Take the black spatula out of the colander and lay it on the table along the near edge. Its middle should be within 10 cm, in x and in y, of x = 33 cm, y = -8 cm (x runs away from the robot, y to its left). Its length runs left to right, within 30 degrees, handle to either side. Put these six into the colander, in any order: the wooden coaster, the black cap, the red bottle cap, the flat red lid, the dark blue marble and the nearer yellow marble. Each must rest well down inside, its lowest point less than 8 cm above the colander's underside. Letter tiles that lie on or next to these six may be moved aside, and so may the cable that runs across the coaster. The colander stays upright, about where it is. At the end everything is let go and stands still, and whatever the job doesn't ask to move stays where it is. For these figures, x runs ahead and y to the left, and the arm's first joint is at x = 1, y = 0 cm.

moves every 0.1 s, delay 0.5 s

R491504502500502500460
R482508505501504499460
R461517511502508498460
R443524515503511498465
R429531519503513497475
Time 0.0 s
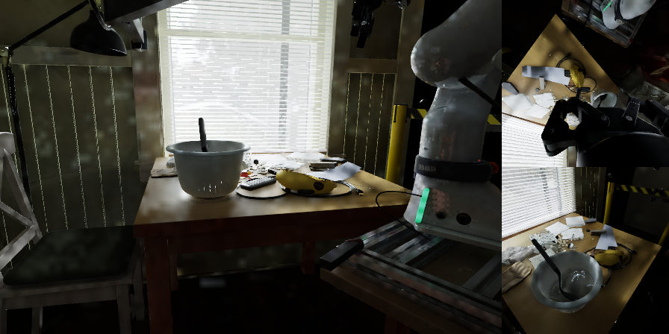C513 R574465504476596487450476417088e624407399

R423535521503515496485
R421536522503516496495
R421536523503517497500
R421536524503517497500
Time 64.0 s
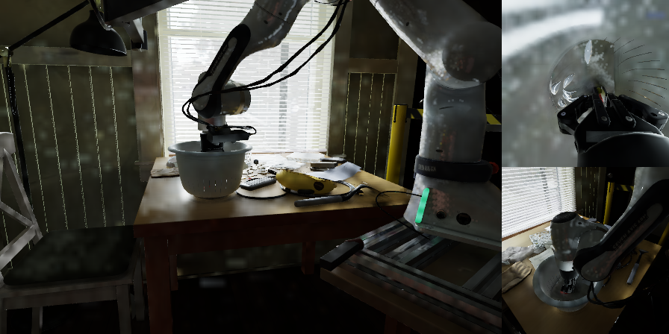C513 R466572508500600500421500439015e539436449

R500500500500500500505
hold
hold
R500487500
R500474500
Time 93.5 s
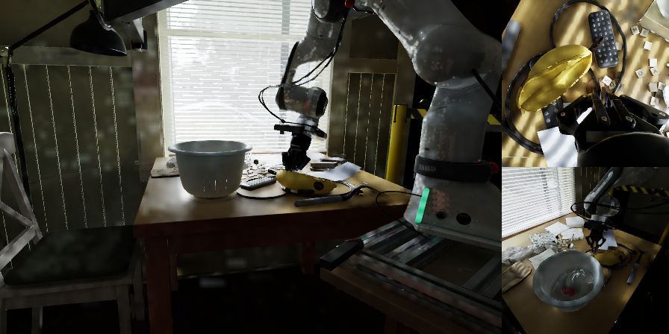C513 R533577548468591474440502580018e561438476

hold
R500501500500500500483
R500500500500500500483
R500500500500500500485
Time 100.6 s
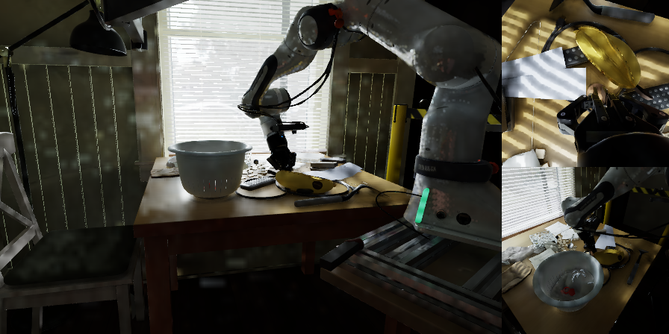C513 R533576545530586458418500443017e552455480

R503503497500500500540
R503505497500500500532
R503507496500500500523
R503508496499500500514
R503509497499500500505
R502510497
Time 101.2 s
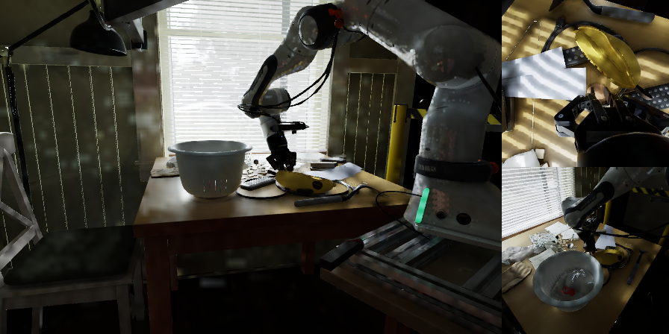C513 R533576546530586458418500443038e552455480

R502508498
R501507499
R501505499
R501504499
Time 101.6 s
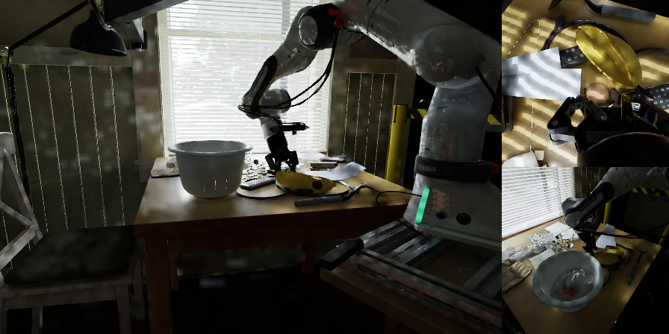C513 R534577545530586458418500443062e552455480

R501504499
R501504499
R501504499
R500503499
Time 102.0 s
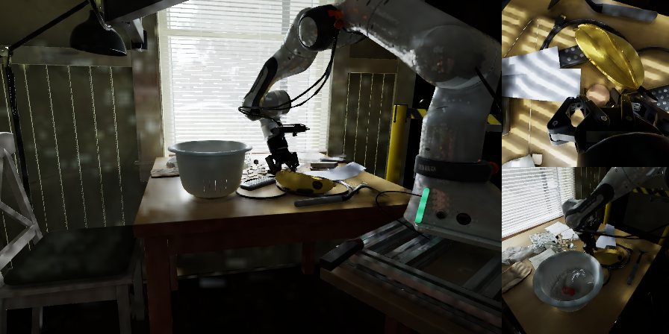C513 R534579545530586458418500443062e552455480

hold
hold
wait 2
R499499500500501500460
R499499500500501500460
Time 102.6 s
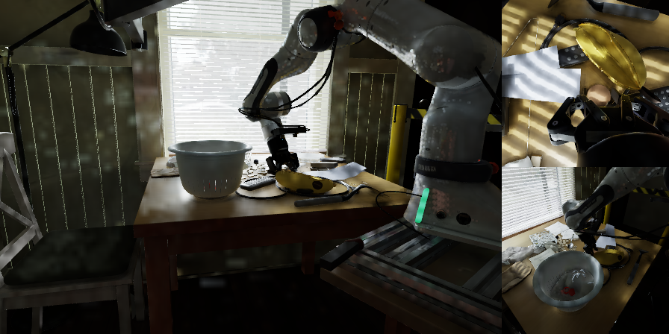C513 R534580545530585457418500442062e552456480

R500499500500501500460
R500498500500500500460
R500498500500500500460
R500498500500500500460
hold
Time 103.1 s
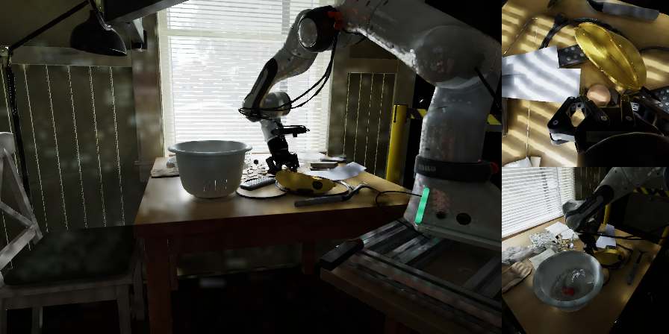C513 R534580545530585457418500443055e552456480

hold
hold
hold
hold
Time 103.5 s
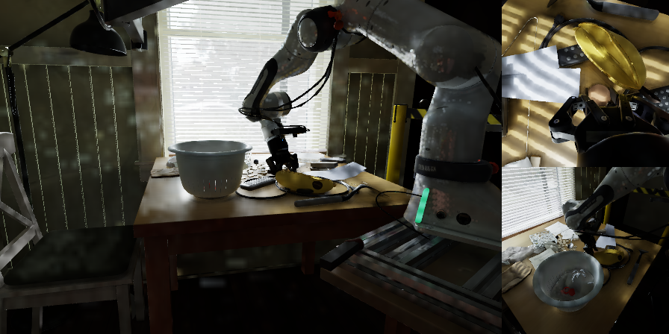C513 R534579545529586457418500443055e553456480

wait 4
R501499499500504500490
R502499497500507500490
R503499496500511500490
R504499495500513499490
R505498494500513499490
R505498492500514498490
R505498491500514498490
R505498490500514498490
R505498490500514498490
